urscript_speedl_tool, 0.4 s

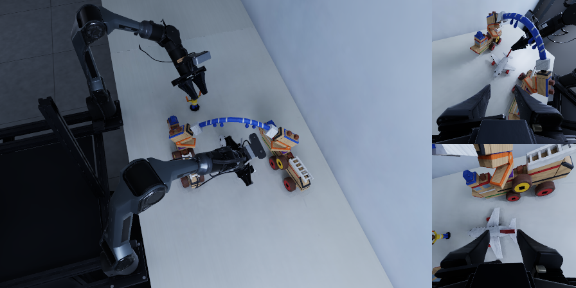R 94 1009 612, 32 82 47, 40 34 -85, 55. L -59 934 841, 48 60 -64, -57 -34 -75, 49. Camera 1129, 0 83 56, 100 0 0

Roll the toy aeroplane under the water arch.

speedl(in_tool([0.009, 0.024, -0.093, -0.05, 0.07, -0.01]), a=5) # right
rq_move(113) # right
speedl(in_tool([0.031, -0.056, 0.181, -0.29, -0.58, 0.43]), a=5) # left
rq_move(128) # left
